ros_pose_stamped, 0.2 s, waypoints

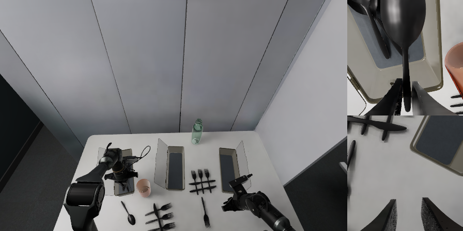R 170 -261 125, 30 5 -95, 29 -96 5, 26. L 289 272 85, -22 -5 -98, 2 -100 4, 7. Camera -62 36 976, 68 -4 -73, -5 -100 1
right_pose: {position: {x: 0.1699, y: -0.2615, z: 0.1255}, orientation: {x: 0.977, y: 0.149, z: 0.155, w: 0.001}}
right_gripper: {position: 0.0256}
left_pose: {position: {x: 0.2890, y: 0.2716, z: 0.0848}, orientation: {x: 0.994, y: 0.008, z: -0.109, w: 0.022}}
left_gripper: {position: 0.0073}

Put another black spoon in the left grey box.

right_pose: {position: {x: 0.1699, y: -0.2616, z: 0.1255}, orientation: {x: 0.976, y: 0.150, z: 0.155, w: 0.001}}
right_gripper: {position: 0.0268}
left_pose: {position: {x: 0.3022, y: 0.2752, z: 0.0450}, orientation: {x: 0.993, y: 0.038, z: -0.113, w: 0.004}}
left_gripper: {position: 0.0000}
